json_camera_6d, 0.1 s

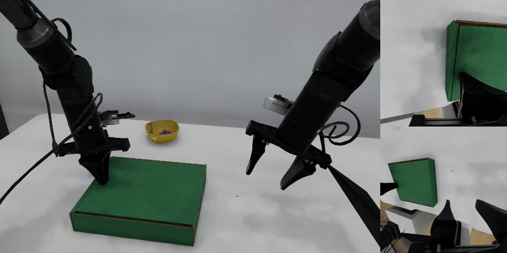R 138 85 547, -35 79 51, 91 41 0, 59. L -177 103 630, 17 90 41, 97 -9 -21, 0. Camera 435, 0 -89 -45
{"right": {"position": [0.138, 0.085, 0.547], "rotation": [0.212, -0.460, 0.862, 0.912, 0.411, -0.005], "gripper": 0.059}, "left": {"position": [-0.177, 0.103, 0.630], "rotation": [0.149, -0.434, 0.889, 0.974, -0.091, -0.208], "gripper": 0.000}}

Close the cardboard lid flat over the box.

{"right": {"position": [0.140, 0.091, 0.543], "rotation": [0.199, -0.448, 0.871, 0.916, 0.402, -0.002], "gripper": 0.060}, "left": {"position": [-0.178, 0.110, 0.633], "rotation": [0.157, -0.446, 0.881, 0.973, -0.086, -0.216], "gripper": 0.000}}
